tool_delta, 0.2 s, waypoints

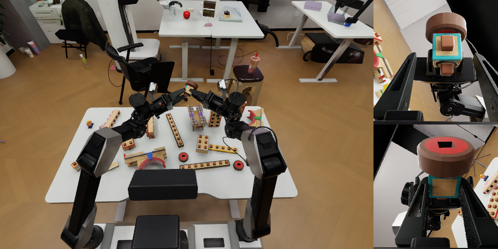R 28 459 538, -87 -20 44, 4 88 48, 31. L -10 464 537, 85 -26 46, -1 -87 -49, 62. Camera 804, 1 78 63, 100 -1 0

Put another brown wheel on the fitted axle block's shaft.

R500500500500500500469 L491493470508498504512
